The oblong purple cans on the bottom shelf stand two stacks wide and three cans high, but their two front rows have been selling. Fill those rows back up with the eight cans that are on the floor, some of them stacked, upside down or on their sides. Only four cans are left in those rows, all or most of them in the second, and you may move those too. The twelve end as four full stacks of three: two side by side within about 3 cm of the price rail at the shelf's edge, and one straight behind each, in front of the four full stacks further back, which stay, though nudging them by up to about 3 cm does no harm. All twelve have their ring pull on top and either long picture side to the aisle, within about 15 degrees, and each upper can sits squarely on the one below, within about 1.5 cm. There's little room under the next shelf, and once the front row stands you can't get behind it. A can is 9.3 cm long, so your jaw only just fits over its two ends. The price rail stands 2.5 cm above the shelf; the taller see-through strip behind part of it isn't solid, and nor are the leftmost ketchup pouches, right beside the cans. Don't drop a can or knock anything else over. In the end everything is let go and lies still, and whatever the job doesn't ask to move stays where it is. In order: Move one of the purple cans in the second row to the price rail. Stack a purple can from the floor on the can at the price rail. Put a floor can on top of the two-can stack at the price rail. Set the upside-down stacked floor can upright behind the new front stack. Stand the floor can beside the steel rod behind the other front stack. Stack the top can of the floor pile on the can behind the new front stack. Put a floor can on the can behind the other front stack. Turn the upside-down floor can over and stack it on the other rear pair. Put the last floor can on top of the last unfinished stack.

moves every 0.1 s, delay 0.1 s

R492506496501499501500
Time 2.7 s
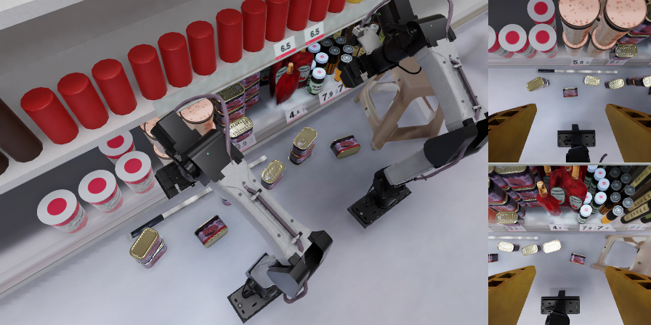C559 R579667423472587541582499558094 L465670345475589539583499555094

R484511493502499502500
R474515490504499504500
R469514488506501506500
R471512489506502506500
R472514490505504506500
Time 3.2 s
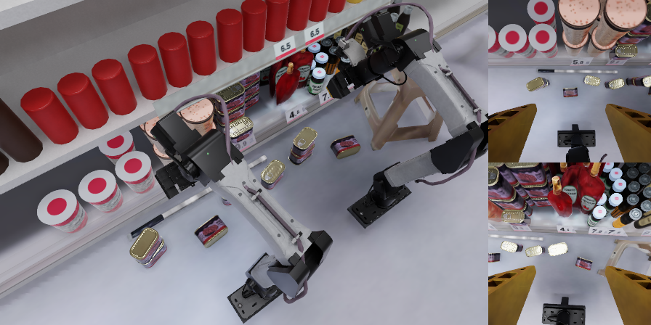C559 R569675420467585541578501562094 L465670345475589539583499555094

R472515492506505506500
R470517491506505506500
R482510494505505504500
R483511495504506503500
R478512497505505504500
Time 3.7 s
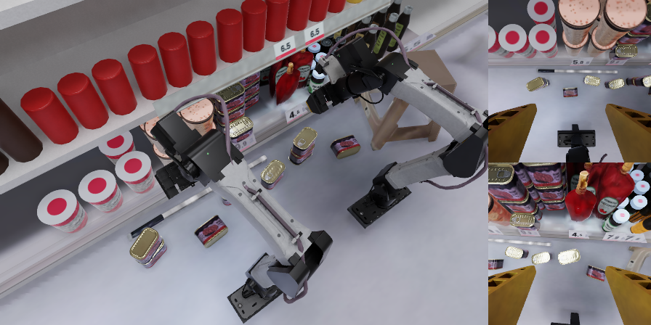C559 R556684416462581545578501563094 L465670345475589539583499555094

R472517495506504504500
R479515497504505503500
R479516497504505503500
R474517497505505503500
R469521494506504503500
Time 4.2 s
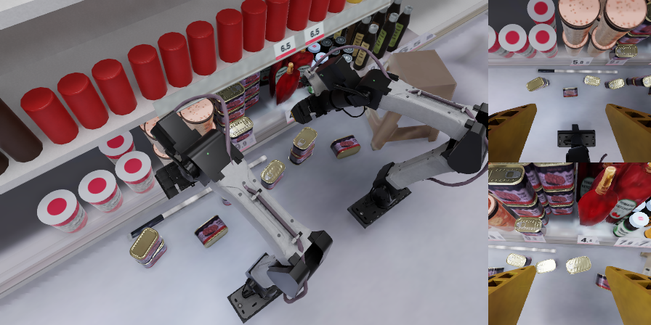C559 R544691413459576550578501563094 L465670345475589539583499555094

R478517496505504502500
R479517497505505502500
R475516497506505504500
R469521494506504504500
R481517496504504501500
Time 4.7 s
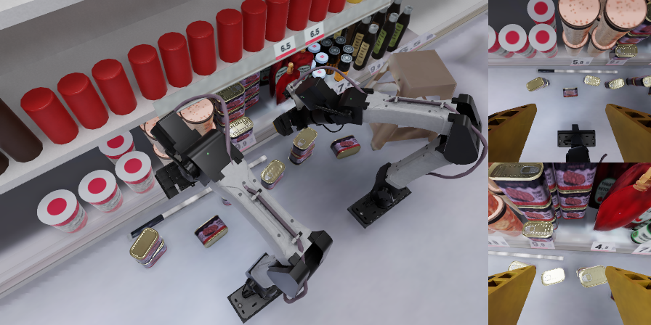C559 R531699410455571554578501563094 L465670345475589539583499555094

R481516497505505501500
R475514497507505504500
R469520494507504504500
R481518496505504501500
R479511498506505503500
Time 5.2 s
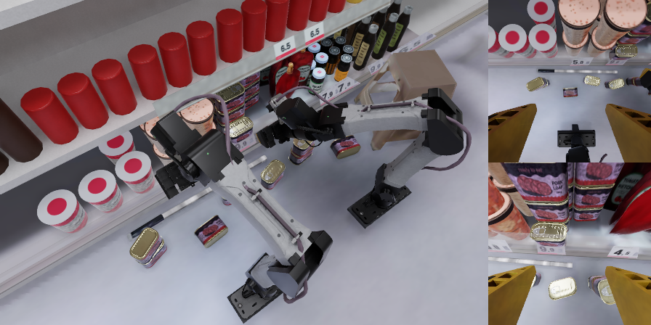C559 R520708406453567558578500563094 L465670345475589539583499555094

R470504499507505506500
R462506496508504507500
R469502498506504506500
R472497503506504506500
R473494507506504507500
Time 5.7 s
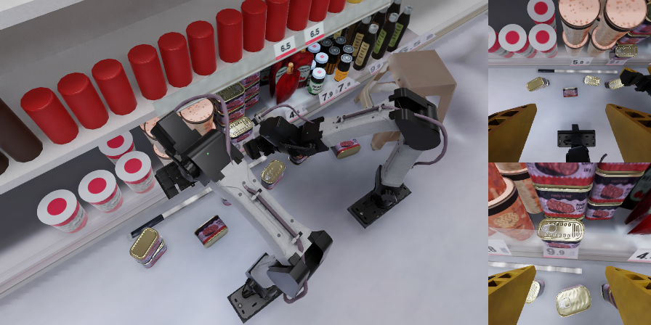C559 R510716404453562562578497562094 L465670345475589539583499555094

R473497506506504507500
R477500504505503505500
R480497504505502505500
R483491504504502505500
R487489506503502504500
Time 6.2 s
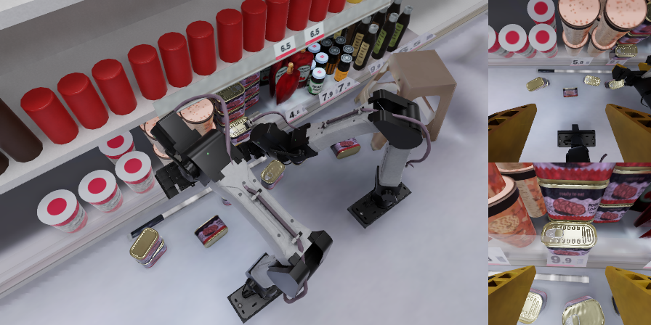C559 R503721405452558566580497560094 L465670345475589539583499555094

R488489508503502504500
R490490510503502504500
R491492512503502504500
R491492512503502503500
R492493512502502502500
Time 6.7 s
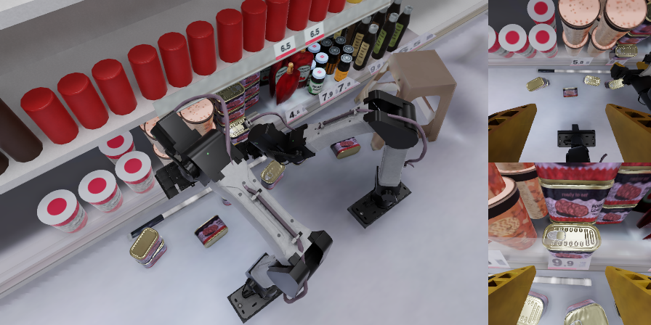C559 R502721406452557566580498560094 L465670345475589539583499555094

R492492510502502503500
R491489507502501504500
R491488506502501504500
R491488506502501503500
R491489506502501503500
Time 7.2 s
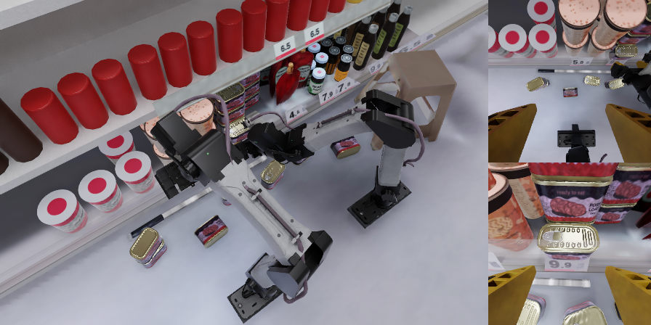C559 R502722407453557567581497559094 L465670345475589539583499555094

R494491505502501503500
R497495503
R499498502
R500498502
hold
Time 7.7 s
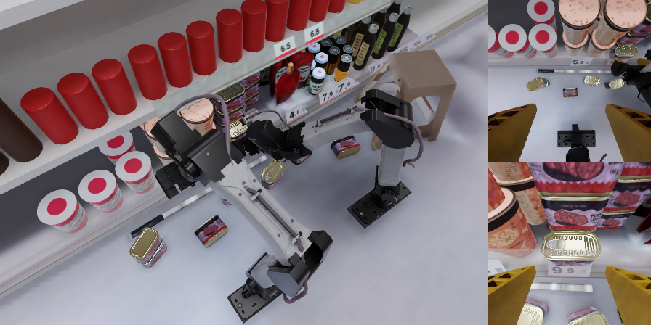C559 R500720408451555568581499559094 L465670345475589539583499555094

hold
hold
hold
hold
R498503503 L500505500499500499500
R496507507 L501510500498500498500
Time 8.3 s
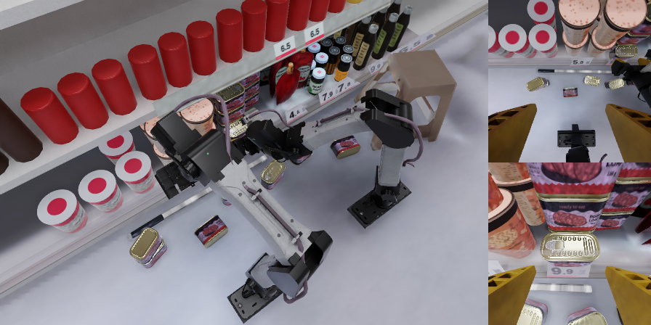C559 R500720409452555568581499558094 L465670345475589539583499555094

R495511510 L503513499498500498500
R495515510 L503513500498500499500
R494513507 L503514500498500500500
R493512505 L503515499498500500500
R491511504 L503519497497499500500
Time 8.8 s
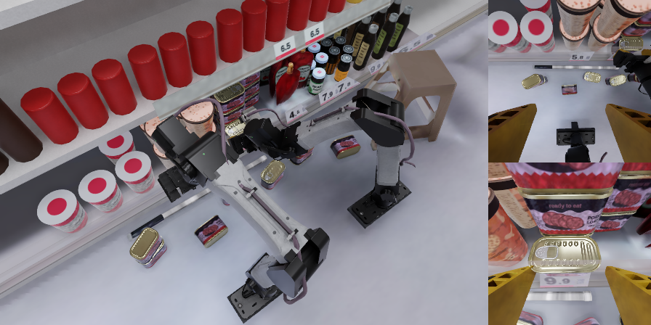C559 R498723414453554570582498556094 L466677345480591535584498554094

R491511505 L503522497497499499500
R492511506 L503524497496498499500
R492510507 L503525497496498499500
R493508507 L503526496496498499500
R494506507 L502526496496498499500
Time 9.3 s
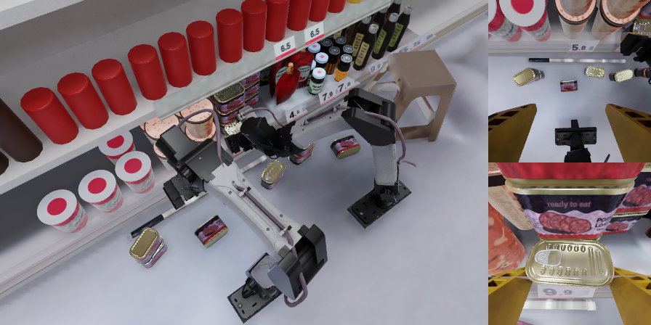C559 R495726417453554570582498557094 L467689345484594529584497555094

R495504504 L502528497495498498500
R497504501 L501531498494498498500
R498504499 L501532498494498497500
R498504498 L501533497493498497500
R498504498498499499475 L502533497493498497500
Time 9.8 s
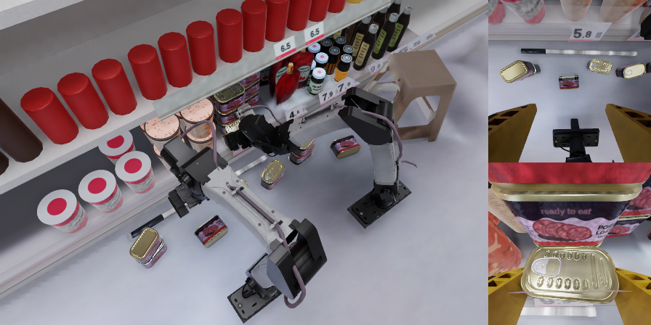C559 R494726419453554570582498557094 L468701344488597522583497556094

R498504498498499499475 L502532497494498497500
R500503498499499499476 L502532497494498497500
R503501497499499500476 L502531497494498498500
R504495496499499501476 L502531497494498498500
R505488495499499502490 L502531497493498498500
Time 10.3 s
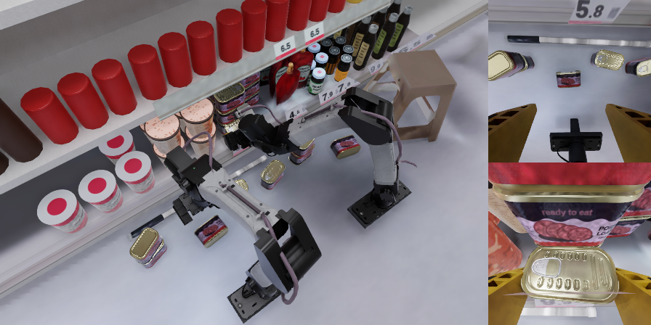C559 R494726419453554570582498557093 L469715343493599514582498557094

R506488495 L502532496493498497500
R508489494499499501490 L502532496493498497500
R504474495500500503490 L502532496493498497500
R499460497501500505490 L502531496494498498500
R497460498501500506490 L502522497495498499500
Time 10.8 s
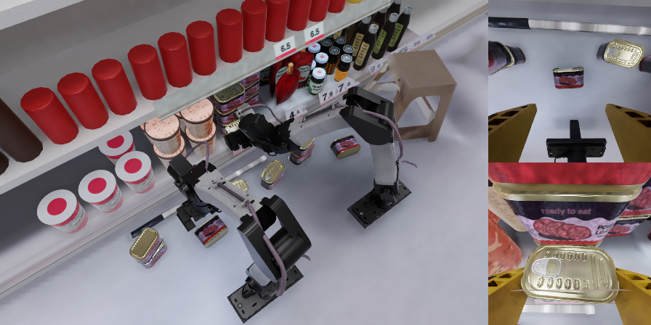C559 R495726419453556569582497558093 L470727342498600507582498558094

R495450499502500508490 L502521497495498498500
R497440498503500509490 L501524498495499498500
R512443494504500509490 L501528497494498498500
R526452491505500509490 L503528495494498498500
R534467489504500506490 L501522496495498499500
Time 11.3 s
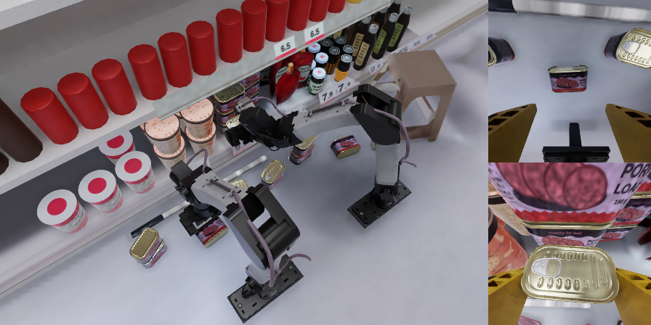C559 R496717418453556568581498558093 L470737341502600501581498559094

R540479494504500503490 L501520496495498499500
R543482501504500503490 L501520497495499499500
R542478504504500504490 L501519497495499499500
R538477516503500504490 L501518497496499499500
R532480524502499504490 L501516497497499500500
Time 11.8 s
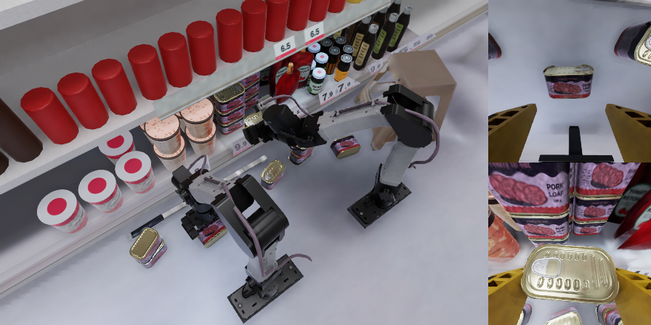C559 R512714418452554569581497558093 L471745340505600496580499560094

R527486526502498503490 L501515497497499500500
R516493523501498502490 L500512498
R505496518500496502490 L499509500
R498497515500496503490 L498507500499499501500
R495499514500497502490 L498506501
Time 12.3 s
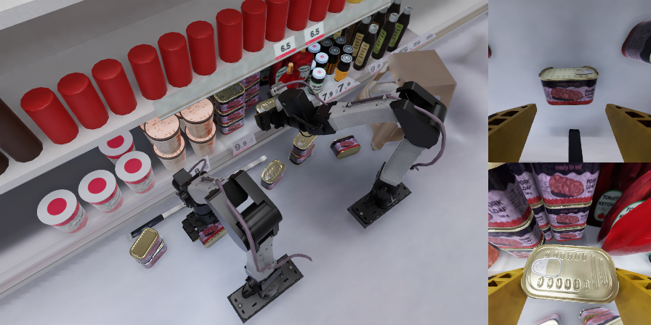C559 R521713430453554570583498556093 L471750340506600494580499560094

R493497511501497502490 L498505500500499502500
R491493509502498503490 L499505499
R490489508502498504490 L500504499
R491489507502499503490 L499503500
R492491507502499503490 L499503500
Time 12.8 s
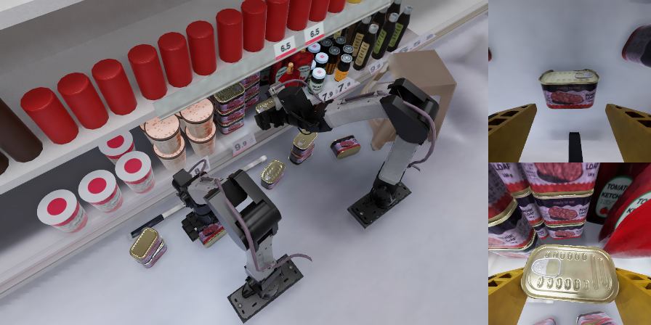C559 R520718433453557568582498558093 L470750341505600496580499560094

R492491507502499503490 L498503500500499502500
R492492507502499503490 L498503501
R493488505502500503490 L499503500
R493486504503500504490 L500502499
R494485503503500504490 L500502499
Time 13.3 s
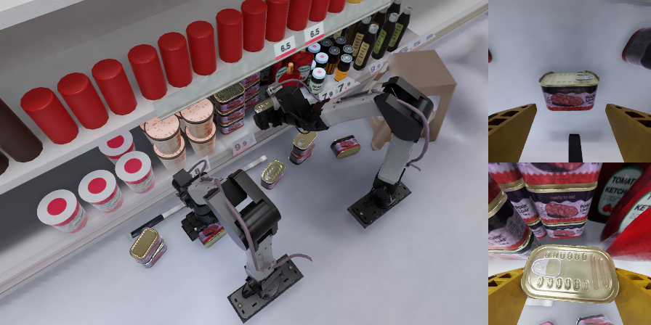C559 R519720435454558567581498558093 L470751341504600496580499560094

R495486502503500504490
R495485502503500504490
R495485502503500504490
R496487502502500503490
R497488501502500503490
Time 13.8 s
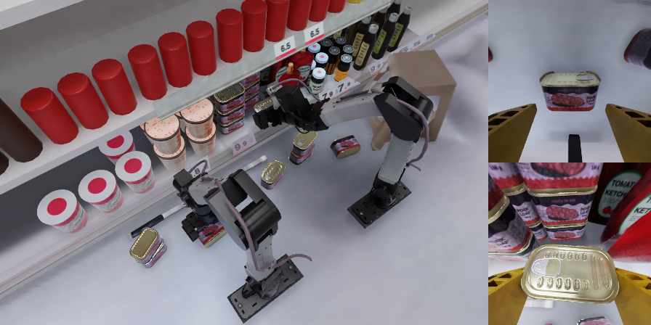C559 R519719435453558567581498558093 L470751341503600496579500561094

R498490501
R499493500
R500494500
R500494500
R500494500
R500494500
R500495500
R501497500
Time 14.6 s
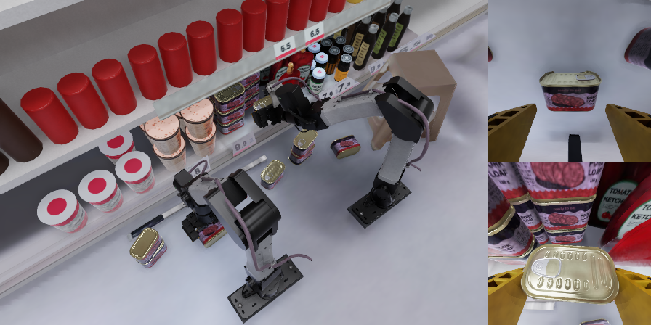C559 R518717436452556568581499558093 L470751341503600496579500561094

hold
hold
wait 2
R498511506497497496490 L499505500
R495520512495494493490 L500511500
R489525517495494494490 L500514498
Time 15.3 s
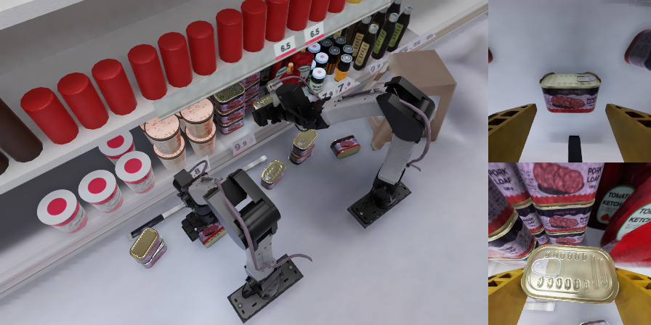C559 R518715437452555568581499559093 L469752341502600496579500561094

R487534518496494495490 L501514497
R487541513495495495490 L501512498
R488539511496496495490 L500511499
R489533510496497496490 L500510499
R490530509497497497490 L500510499
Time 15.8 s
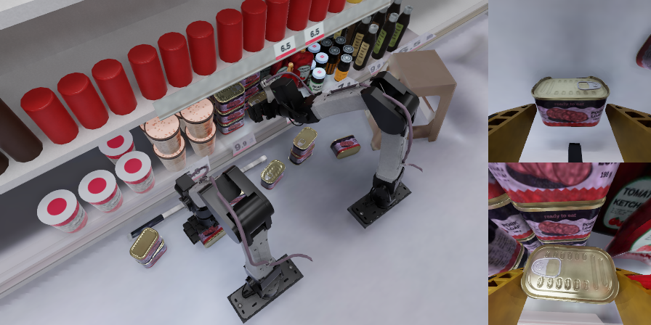C559 R514721444451557566579498561093 L469758341503600496579500561094

R493528507497497497490 L500510499
R495529505497498497490 L500510499
R497518503498498498490 L500509499
R497506502499498499490 L500508498
R498505501 L500505499
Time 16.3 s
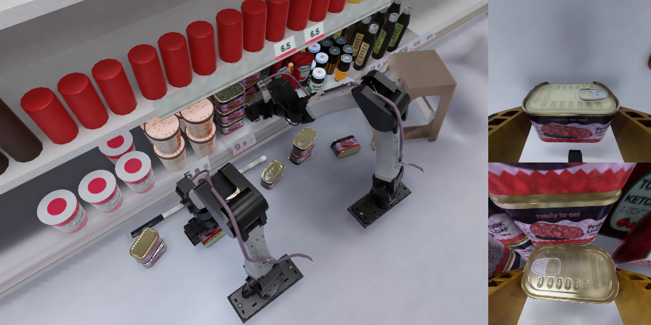C559 R511724447450557566579498561093 L469762341503600496579500561094

R498507500 L500502499
R499510499
R499510499
R501516498497498498514 L500501500500500500474
R502521497496498497500 L499501500500500500474
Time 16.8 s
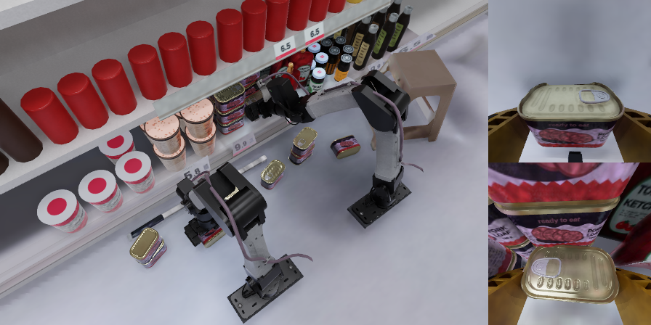C559 R511723447450556566579499561093 L470763341503600495579500561093

R502521497497498497500 L496498503501500501476
R502521497497498497500 L493495507503500502476
R506528493495498494500 L490484511504500504476
R509534490493498493500 L487474514506500505490
R511537488493498492500 L494466513509500506490
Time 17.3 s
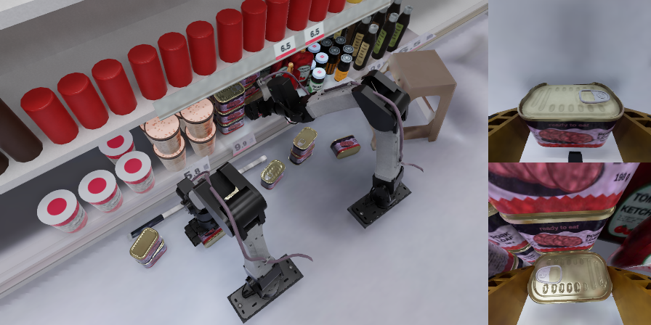C559 R510722448449554567579499561093 L470763341503600495579500561092

R514540486493498492500 L500460514512502507490
R515540485493498492500 L507456520516503509490
R515538484493498492500 L516458520517503508490
R513534486493498492500 L513468518514502505490
R510531483494497493500 L514467521515501505490
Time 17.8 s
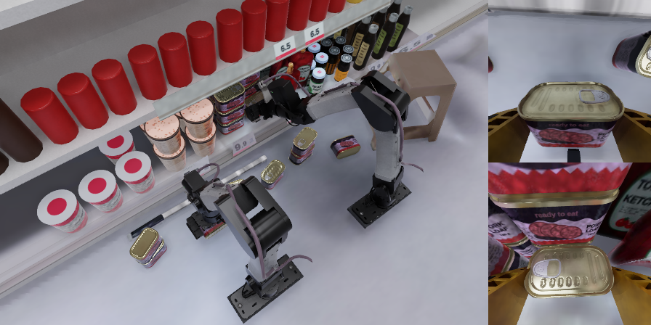C559 R512724447450556566579499561093 L472751345493599509582500557092

R508530479494496493500 L516465524517501506490
R509530479494496493500 L515468522516501505490
R510528480494497493500 L513465526517500506490
R511527480495497494500 L514465528517500506490
R511526481495497494500 L513468525516500506490
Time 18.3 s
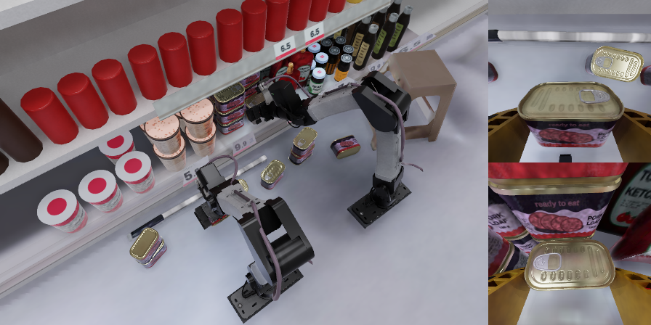C559 R513725445450557565579499562093 L478741352487596525584497554092

R514525478494498493500 L511466526517499507490
R517523475494498493500 L512465527517498508490
R517523476494498493500 L511468524515498507490
R519524474494498492500 L508464526516497507490
R522527472494499492500 L505462528516497508490
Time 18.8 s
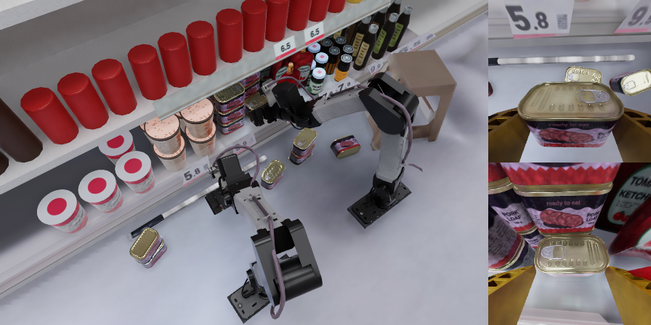C559 R515723442449556565578499563093 L485732362482589542586494550092

R524527469494499492500 L505456533518497508490
R522527473494499492500 L502458528516497507490
R531524476491502492500 L504457532517497508490
R542523475488505491500 L506453539519497509490
R545521476487507492500 L508453541520497509490
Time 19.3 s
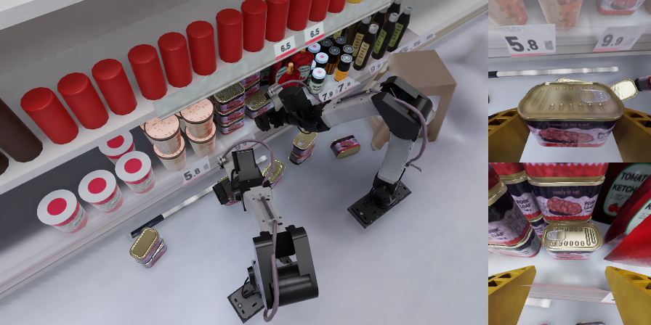C559 R521722434450559563578498563093 L491726370476582552588495548092

R547519481486508493500 L507455540519496509490
R551522484484508492500 L507459538517495509490
R555524484481508491500 L508459538517495509490
R538525485485504493500 L502462530515495507490
R535526483484503494500 L502461531515495507490
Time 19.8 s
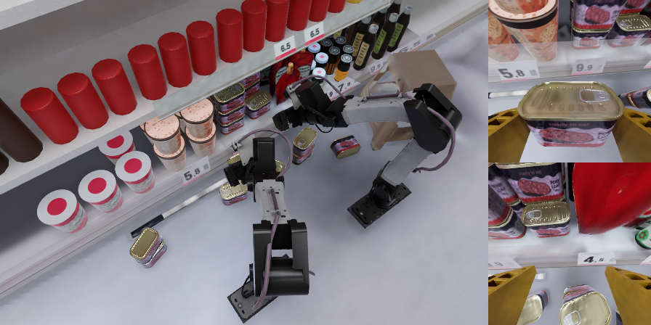C559 R537718431460568561584501554093 L497719382470569565589495546092

R540532481481503492500 L504461534516495507490
R549532480479504492500 L510459541518495508490
R535528482483503494500 L505463531515495506490
R534531480483502494500 L504464530515495507490
R538536478480501493500 L505464533516494507490
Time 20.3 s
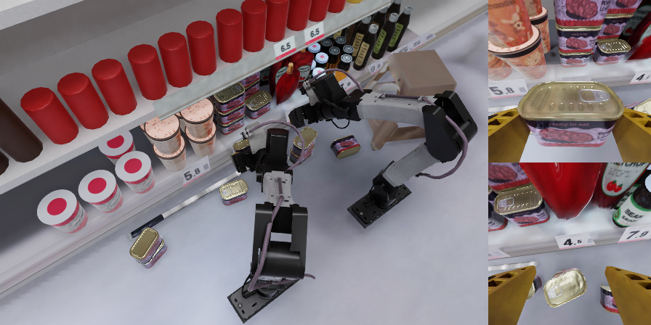C559 R551718429467577554588504548093 L502714392464558573589497546092

R547537478478502491500 L510462540517495508490
R533533479482500493500 L506465530514496506490
R530535478482499493500 L505466530514495507490
R533540476479498492500 L507466534515495508490
R541544474476499491500 L512466541516495510490
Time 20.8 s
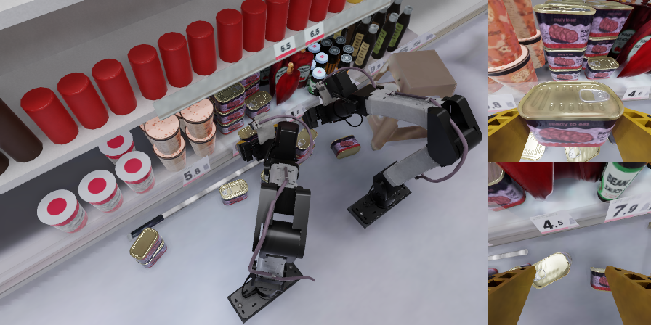C559 R564722427475586543591506541093 L506711403459546579588496548092

R542546474476499491500 L512468540515495510490
R541548473475498491500 L511469539514494510490
R541551471474498491500 L510470538514494510490
R529544472477497493500 L506471528512495508490
R527542476478496493500 L507473529512495509490
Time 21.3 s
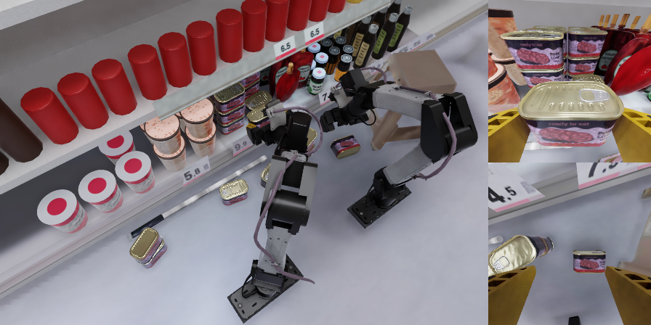C559 R581730426485595528594504534093 L513709418453529584587498550092

R529542480477496493500 L509473535514494509490
R530540483478497493500 L511475538513494509490
R523538486481497494500 L509480533510495509490
R516535486483496495500 L504480527509495508490
R514535484484497495500 L501478524509495507490
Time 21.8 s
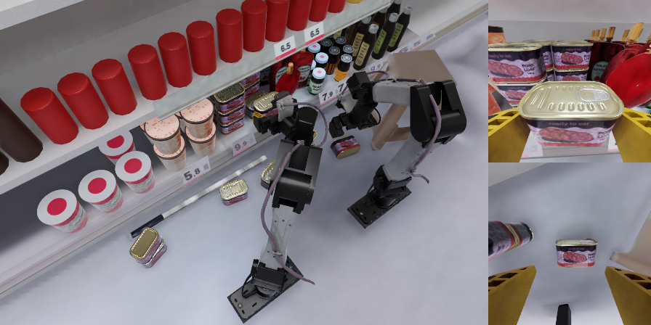C559 R591740425493599512594503534093 L517709430448514584585499553092

R513532484485497495500 L501478520508496506490
R510526486488498496500 L501478516507497504490
R507522489491498497500 L499480512505497503490
R504519490493499499500 L497481510504498502490
R503518490493499499500 L495482509504498501490
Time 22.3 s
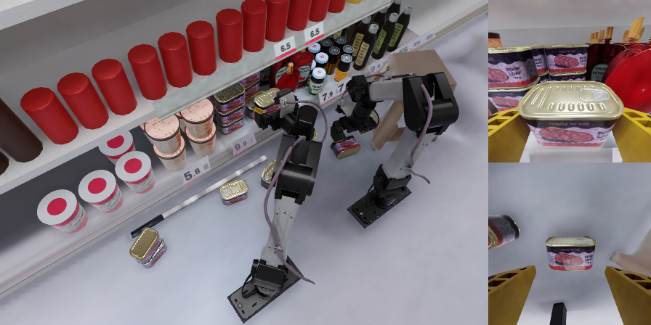C559 R594745425496600506594501535093 L518710435445508583583503555092

R503519488493499499500 L494483509504498501490
R502519488493499499500 L495484510504499500490
R503520487493499499500 L494485510504499500490
R503520484491499499500 L494482510504499500490
R504520481490499499500 L494480510505499500490
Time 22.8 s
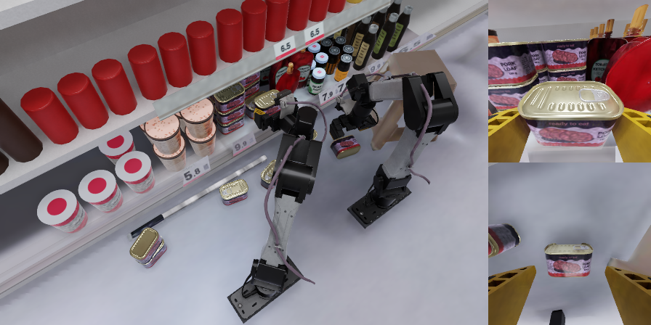C559 R594745428496599511594500535093 L518712435445509583583506555092

R504520480489499499500 L495478510505499500490
R504520480490499499500 L495478509505499500490
R503520480490499499500 L495478509505499500490
R503520480490499499500 L495478509505499500490
R503517481491499499500 L496482507504499500490
R502512484493500499500 L498488504
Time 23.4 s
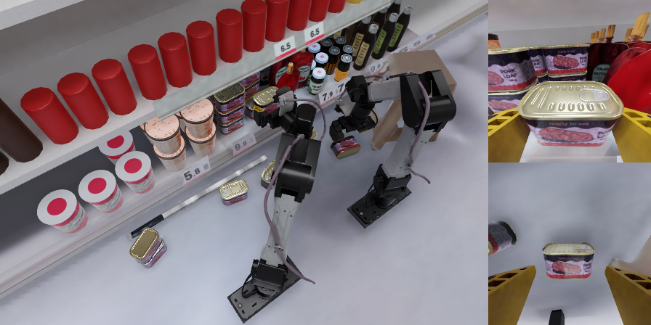C559 R594748427496600507593501536093 L516710437444507582583505556092

R501507489495500500500 L500493501
R500504493497500500500 L501495500
R500502495 L500496500
R500501496 L500496500
L500496500
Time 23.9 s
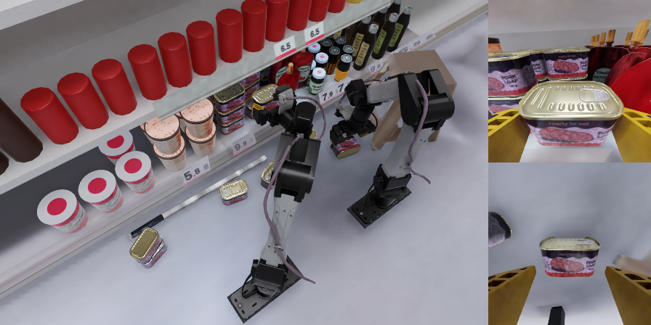C559 R595750424497600503593502536093 L516708438444506582583504556092

L500496500
L500496500
L500496500
L500496500
L500496500
L500496500
L500497500
R500505500 L498500506
R500510499 L495503512501499499490
R500514498 L493507518501497499490
R500514500 L491519521499497500490
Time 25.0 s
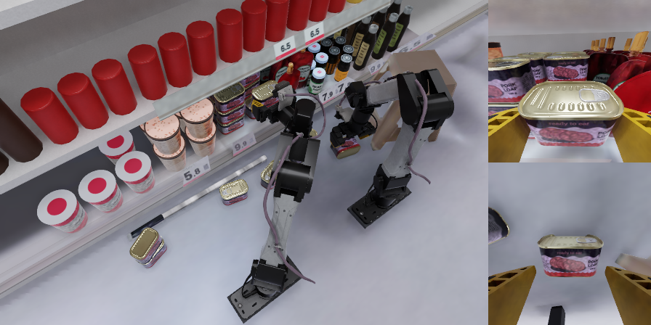C559 R595752422497600501593502536093 L515704440443504582582502557092

R500513501 L491532519496498500490
R500511502 L490538516494499501490
R499511503 L491534513495500501490
R499511503 L493528511496500500490
R499511503 L496526510496501500490
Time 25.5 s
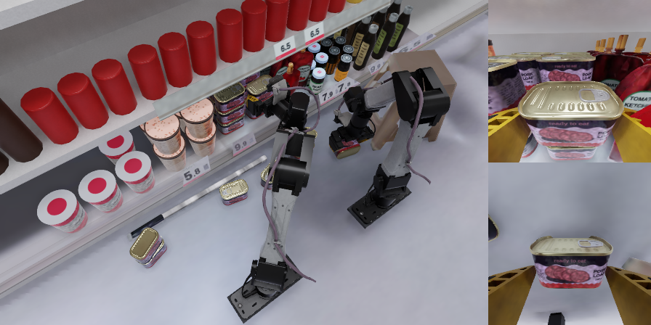C559 R595757422497600501593502536093 L511707447440503580580501560092

R500510503 L498526509496501500490
R499510502 L500526506496501500490
R499509503 L500526504496501500490
R499506503 L501525502497501500490
R499504502 L501525502497501500490
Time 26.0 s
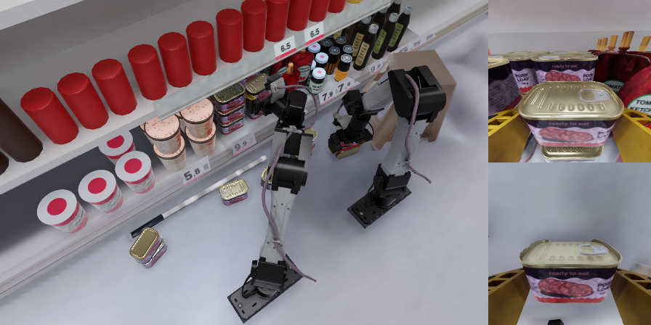C559 R595761422498600501593502536093 L510707449440504580580501560092

R499502503 L501525502497501500490
R499502504 L501524502497501500490
R499502504502500501475 L500523500496501500514
R499502504502500501475 L500518499497501500500
R498499508503500501478 L500516499
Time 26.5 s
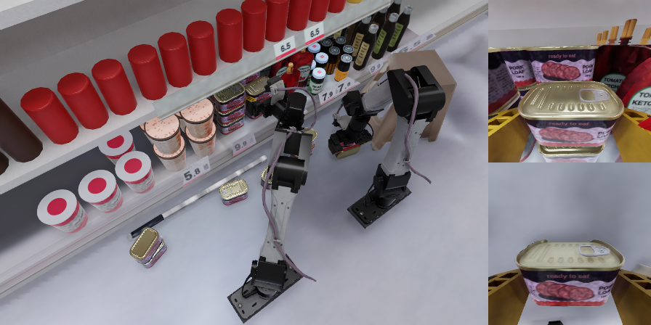C559 R595761422498600501593502536092 L510711449440505580580502560092

R497495512505500502478 L500517499
R496487517507500502478 L499525496495500501500
R495479522508500502490 L499532494494500501500
R496475516508500503490 L499537492493500501500
R497471510508500503490 L499544490491500501500
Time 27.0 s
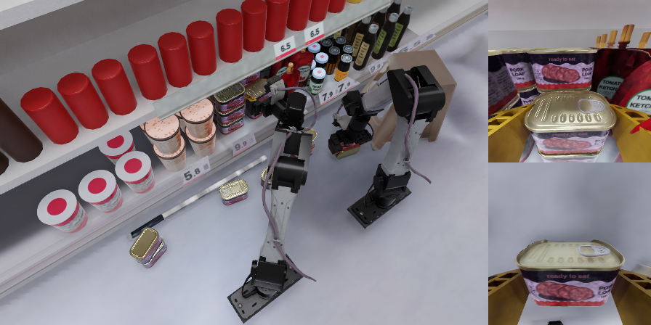C559 R595761422498600501593502536092 L510710449441503580580501559093

R495465511513500505490 L505531488493501501500
R494465509516500507490 L512517487495502501500
R493466506517500508490 L513517486495502501500
R491466508518499508490 L510516486496501500500
R487466509518498508490 L511513486496501500500
